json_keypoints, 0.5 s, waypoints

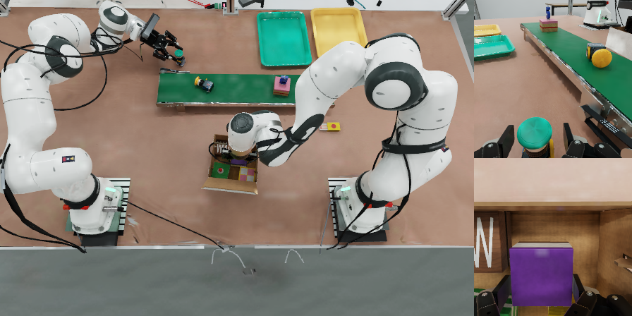R 140 -38 30, 0 1 -100, -12 -99 -1, 75. L 653 240 69, -32 -84 -44, -94 35 0, 61. Camera -224 -12 1124, 33 -2 -95, -1 -100 1
{"right": {"points": [140.0, -39.1, 149.8, 145.7, 8.6, 30.1, 134.5, -85.3, 29.5]}, "left": {"points": [691.5, 341.4, 121.6, 615.5, 254.8, 69.1, 691.4, 226.2, 68.9]}}

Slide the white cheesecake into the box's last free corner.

{"right": {"points": [138.2, -40.3, 183.8, 143.7, 6.7, 63.7, 132.5, -87.4, 63.8]}, "left": {"points": [703.7, 369.4, 171.4, 627.5, 282.6, 119.3, 703.9, 254.1, 118.7]}}
